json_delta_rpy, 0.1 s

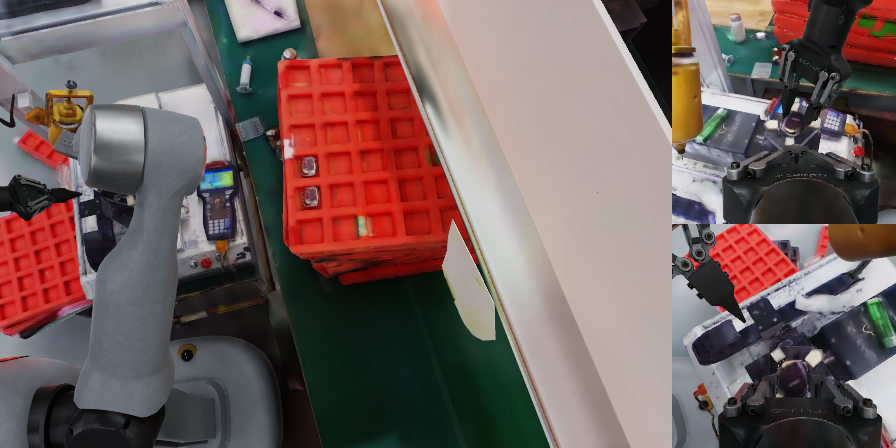R 468 -62 173, 15 32 -94, 91 -41 0, 35. L 444 6 226, 25 -66 -71, -94 -34 -1, 0. Camera 35 -502 1168, 28 -3 -96, -13 -99 0

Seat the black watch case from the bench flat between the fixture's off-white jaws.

{"right": {"position": {"x": 0.1, "y": -0.9, "z": -0.1}, "grip": 0.00}}
